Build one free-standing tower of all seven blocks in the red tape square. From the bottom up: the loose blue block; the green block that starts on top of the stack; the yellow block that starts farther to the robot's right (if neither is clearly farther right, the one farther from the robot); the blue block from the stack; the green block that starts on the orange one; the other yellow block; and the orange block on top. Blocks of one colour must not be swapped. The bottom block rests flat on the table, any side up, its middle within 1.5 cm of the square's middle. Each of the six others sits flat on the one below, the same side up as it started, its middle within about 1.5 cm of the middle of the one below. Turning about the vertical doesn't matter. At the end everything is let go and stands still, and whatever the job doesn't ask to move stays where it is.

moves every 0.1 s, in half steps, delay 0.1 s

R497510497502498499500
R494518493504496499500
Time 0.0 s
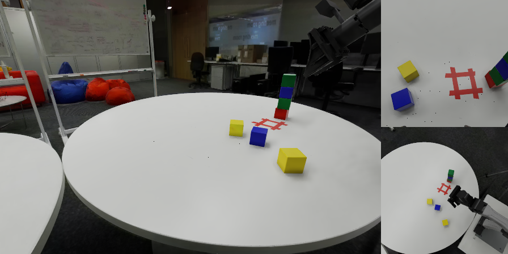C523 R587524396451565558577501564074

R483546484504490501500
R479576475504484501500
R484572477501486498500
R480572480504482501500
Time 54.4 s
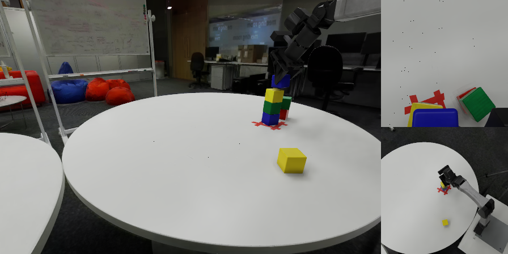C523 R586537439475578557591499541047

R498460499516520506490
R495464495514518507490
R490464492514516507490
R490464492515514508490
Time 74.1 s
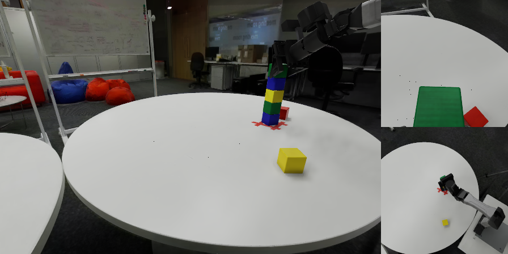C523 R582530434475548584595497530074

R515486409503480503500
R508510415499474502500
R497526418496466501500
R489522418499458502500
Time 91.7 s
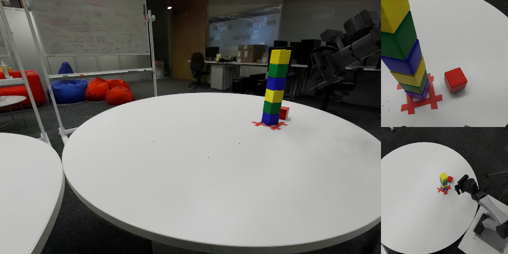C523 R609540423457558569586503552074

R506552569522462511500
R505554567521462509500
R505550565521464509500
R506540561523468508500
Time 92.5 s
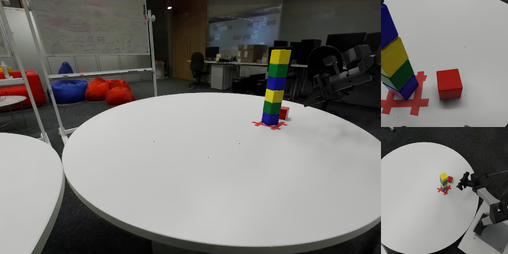C523 R616559435436550558570506571074

R502506539517488502500
R505500540517490502500
R505498540517492502500
R506498540515494502500
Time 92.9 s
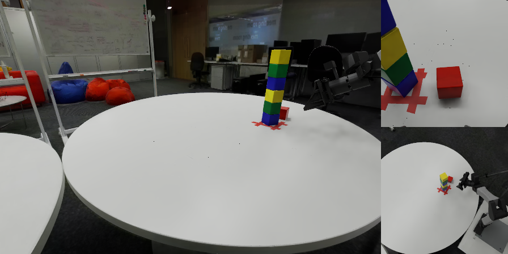C523 R616563436432548556566506575074

R506498538515494500500
R506498538513496501500
R503494534513496501500
R501492533513498501500
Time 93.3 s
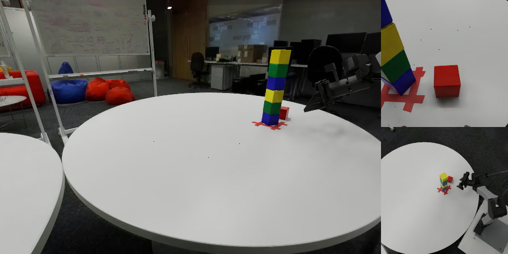C523 R617565437431547555565506576074

R500490531513498501500
R500490531513498501500
R499490529510498499500
R501492529510500499500
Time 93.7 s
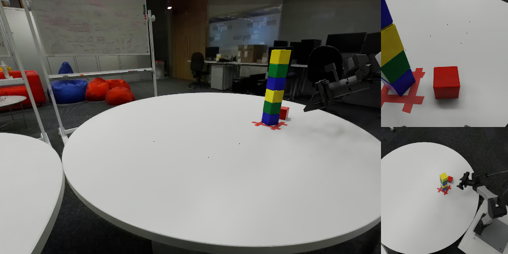C523 R617564438430546555564505577074

R502492524508500500500
R500494516506500500500
R501496510
R501498504
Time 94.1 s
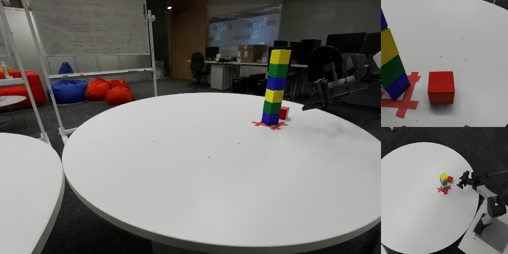C523 R617564441430544556564502577074

hold
hold
hold
R486512510
R473522524
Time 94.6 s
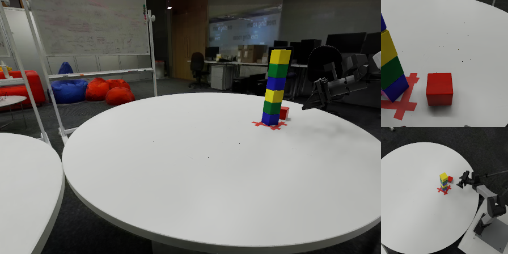C523 R618563442430544557564502577074

R455536539500498500500
R442540547
R449532541
R458522538
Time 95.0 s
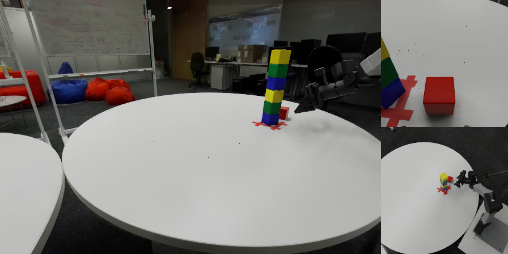C523 R611570447428544554561503579074

R469514537501506498500
R475512538501508498500
R477514531501508498500
R479518522499506498500
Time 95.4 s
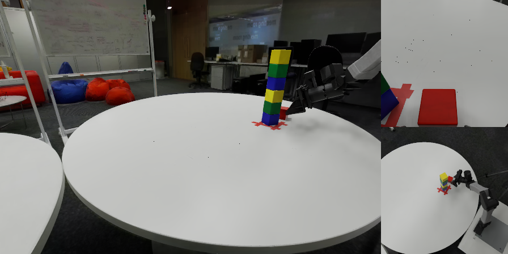C523 R606572452428543554561502579074

R483516513
R485514512
R487510514498506501500
R485510514
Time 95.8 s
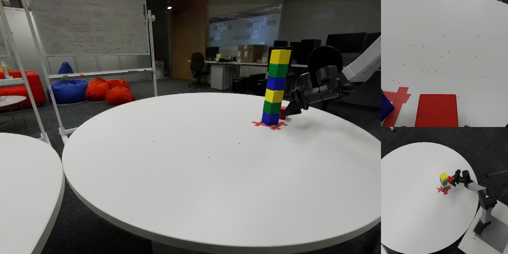C523 R604574454428544555561501579074

R483512515
R483512513
R488510507
R491506505
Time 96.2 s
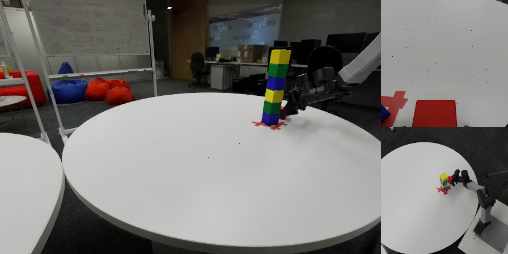C523 R602576456428543555561502579074

R495504503
R497504503
R497504503
R496506501
R496506501
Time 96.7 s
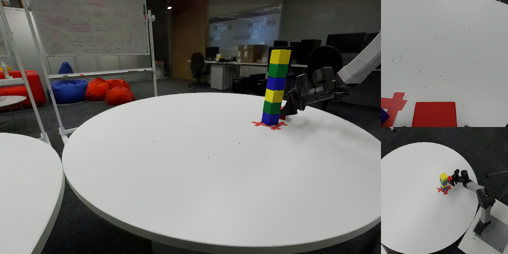C523 R602576456429543555562502578074

R496504501
R500502500
hold
hold
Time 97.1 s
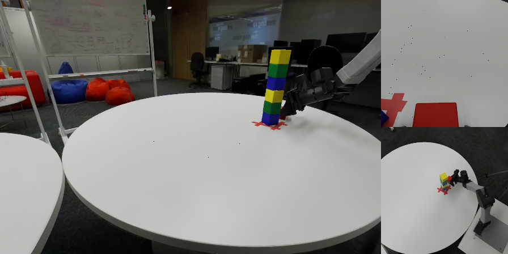C523 R601576456430544556563502578074

hold
R500500500500500500461
R500500500500500500461
R500500500500500500474
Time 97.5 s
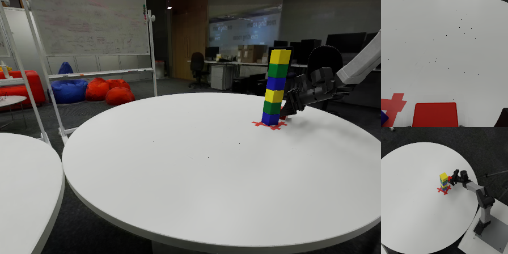C523 R601576456430544556563502577054

R500500500500500500489
R499500498500500500489
R499500498500500500489
R499480498
R501460498
R503422497500504500490
R505386495500510500490
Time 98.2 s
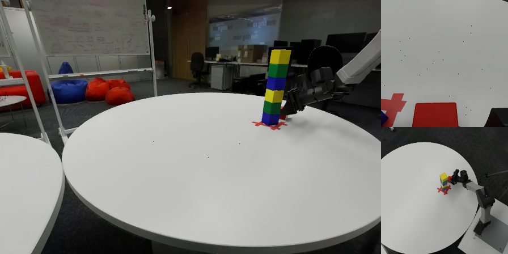C523 R601576456430545556563503577047

R506340492504516499490
R504360499508514500490
R505354495506518500490
R511362487500522500490
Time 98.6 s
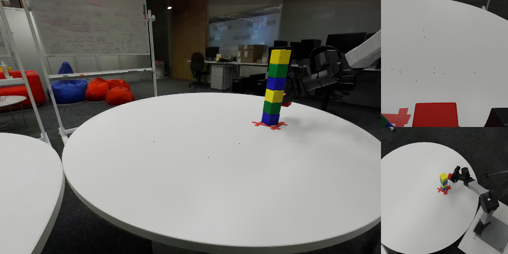C523 R602558457434544561568500573047

R516360475494528500490
R516340473496532499490
R515326471498536501490
R512326466498538501490
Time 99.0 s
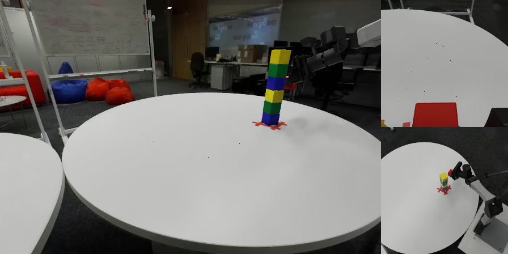C523 R603538457442544569577500564047

R512338460496538501490
R506352451492538500490
R502362446489540499490
R485382436487538499490
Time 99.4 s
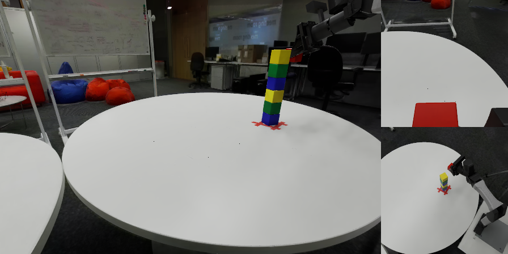C523 R601510455454541579586499551047

R471400429489536499490
R464452433487530497490
R467498445484526496490
R477530461481524493490
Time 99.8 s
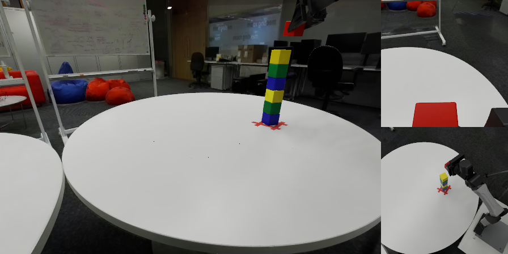C523 R592489446463537585592500540047

R488534470483520492490
R502520483490516494490
R500508485495514497490
R499500488500512500490
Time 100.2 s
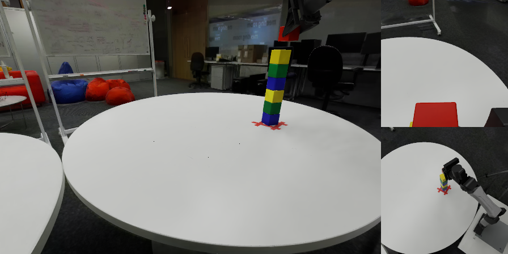C523 R587494441470545584594499534047

R494500487500510500490
R488502487
R491504488
R493506489
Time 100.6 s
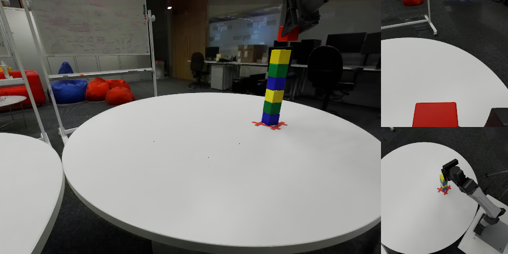C523 R585494440473545585595500531047

R493508489499506498490
R494508491
R498508494
R503510497
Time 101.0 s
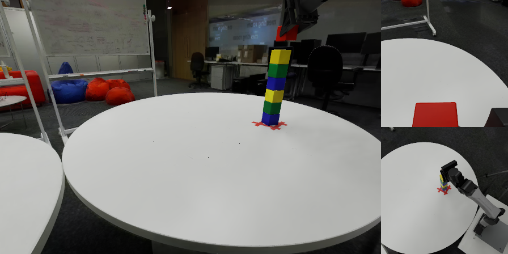C523 R583494439474544586596499529047

R506508498
R504510499
R504510499
R504510499
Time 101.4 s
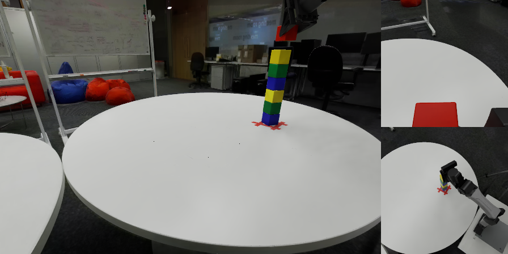C523 R583494439475544586596499529047

R503506497
hold
R501496498
R501496498
